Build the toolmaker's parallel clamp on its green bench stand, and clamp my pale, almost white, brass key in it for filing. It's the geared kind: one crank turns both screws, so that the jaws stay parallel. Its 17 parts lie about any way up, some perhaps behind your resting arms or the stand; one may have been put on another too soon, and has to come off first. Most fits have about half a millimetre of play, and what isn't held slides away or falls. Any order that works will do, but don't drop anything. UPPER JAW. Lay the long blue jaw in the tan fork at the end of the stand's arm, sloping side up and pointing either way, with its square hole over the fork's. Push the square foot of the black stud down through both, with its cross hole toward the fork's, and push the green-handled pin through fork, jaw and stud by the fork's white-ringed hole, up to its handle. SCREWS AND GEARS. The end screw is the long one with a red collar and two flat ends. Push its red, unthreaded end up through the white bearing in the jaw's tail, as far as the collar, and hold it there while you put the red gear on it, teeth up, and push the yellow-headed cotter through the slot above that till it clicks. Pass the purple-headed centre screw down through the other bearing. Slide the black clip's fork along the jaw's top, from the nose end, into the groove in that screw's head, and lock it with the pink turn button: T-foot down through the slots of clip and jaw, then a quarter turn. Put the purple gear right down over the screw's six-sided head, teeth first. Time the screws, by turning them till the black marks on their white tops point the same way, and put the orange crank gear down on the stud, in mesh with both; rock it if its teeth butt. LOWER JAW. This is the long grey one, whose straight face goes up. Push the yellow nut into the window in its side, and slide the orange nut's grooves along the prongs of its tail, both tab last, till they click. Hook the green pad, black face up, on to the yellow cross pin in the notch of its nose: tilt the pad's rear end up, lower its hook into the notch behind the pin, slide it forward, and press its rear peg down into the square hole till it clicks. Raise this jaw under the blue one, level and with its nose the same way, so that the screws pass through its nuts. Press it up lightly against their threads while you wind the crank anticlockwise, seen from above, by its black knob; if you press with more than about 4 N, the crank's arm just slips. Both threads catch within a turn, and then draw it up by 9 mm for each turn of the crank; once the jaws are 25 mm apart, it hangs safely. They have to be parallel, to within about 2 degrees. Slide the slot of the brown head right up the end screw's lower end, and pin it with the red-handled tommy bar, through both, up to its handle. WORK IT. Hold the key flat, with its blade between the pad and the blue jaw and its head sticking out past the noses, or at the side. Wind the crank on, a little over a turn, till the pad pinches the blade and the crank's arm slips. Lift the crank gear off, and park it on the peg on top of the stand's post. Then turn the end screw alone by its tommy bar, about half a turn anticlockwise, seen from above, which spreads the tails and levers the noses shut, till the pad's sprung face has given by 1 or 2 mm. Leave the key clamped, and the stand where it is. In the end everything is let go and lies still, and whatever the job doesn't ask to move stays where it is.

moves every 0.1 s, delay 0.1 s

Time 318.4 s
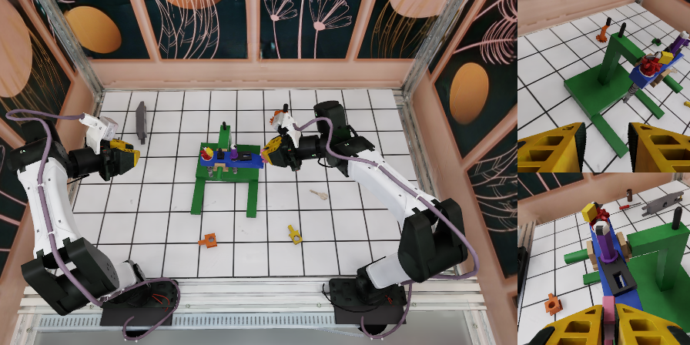C560 R507679366407536512520520596008 L432673364569547555570475433029

R483472507517490510493
R485474507516491509493
R486476506515492509493
R487478506514493508493
R487479506513494508493
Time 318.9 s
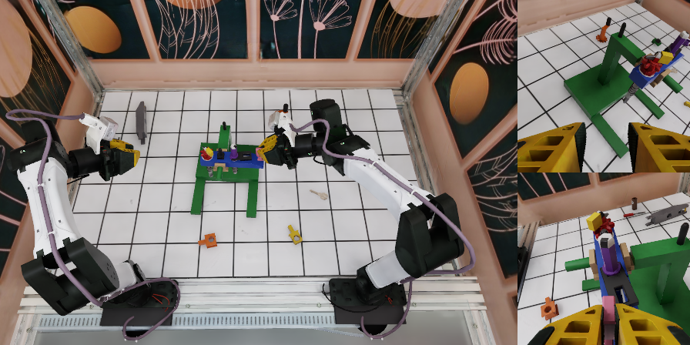C560 R504678366406533510515515598008 L432673364569547555570475433029

R487481505513494508493
R487483505512494508493
R488485505511494507493
R488488505510494507493
R489489505510494507493
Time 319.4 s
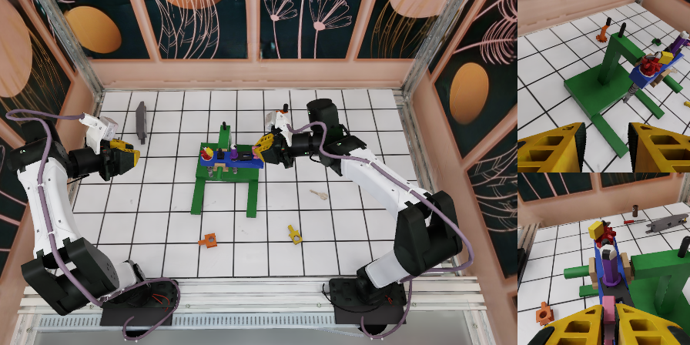C560 R502678367405531509513511599008 L432673364569547555570475433029

R489488504510494507493
R490488503510495506493
R490489502509495506493
R490490502509495506493
R490492503509495506493
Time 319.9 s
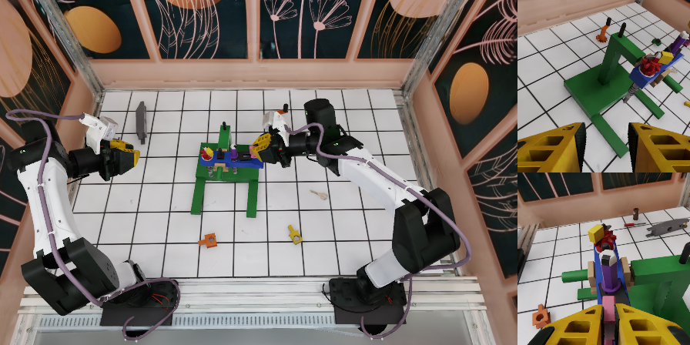C560 R501678367405529509512508599008 L432673364569547555570475433029

R490494504508495506493
R490495503508495505493
R490495502508495505493
R490495502508495505493
R490495503508495506493
